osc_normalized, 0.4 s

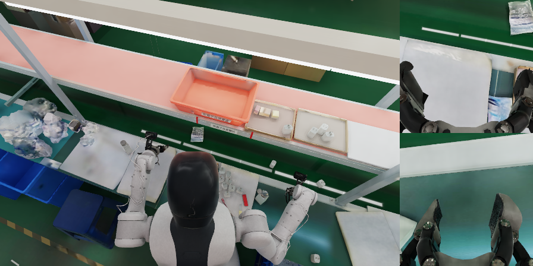R 267 -601 91, 35 -16 -92, -43 -90 -1, 70. L 557 249 215, 80 -12 -58, -14 -99 1, 120. Camera -136 -43 1412, 54 1 -84, 0 -100 -2

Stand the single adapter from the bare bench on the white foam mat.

[-0.354, -0.071, 0.004, 0.014, 0.032, 0.020, -0.17, 0.000, 0.000, 0.000, 0.000, 0.000, 0.000, -1.00]
